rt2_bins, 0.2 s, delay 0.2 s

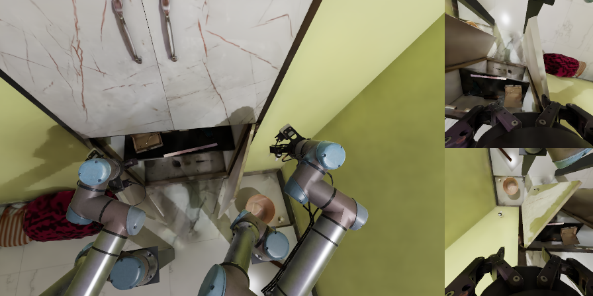R 380 -366 613, 49 1 -87, -2 100 0, 87. L 413 312 492, 37 6 -93, -24 97 -3, 88. Camera 75 6 1399, 38 -14 -92, -16 -98 9

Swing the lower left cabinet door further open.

0 128 128 128 128 128 128 0 128 128 127 128 128 129 0
